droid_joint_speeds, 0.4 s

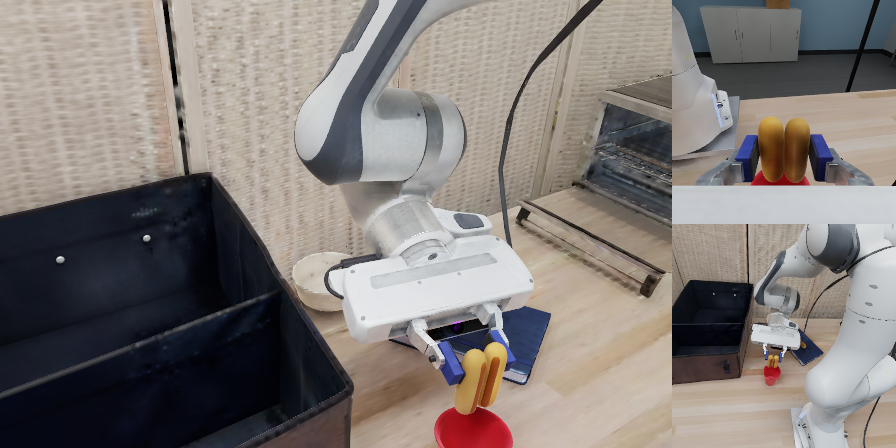R joints 12 17 5 -140 25 88 55, 203 174 169, -93 18 -31, 18 98 3, 43. Camera -89 508 559, 74 -46 -50, -52 -85 0

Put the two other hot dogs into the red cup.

[0.01, 0.13, 0.00, 0.04, -0.01, 0.04, 0.00, 0.54]
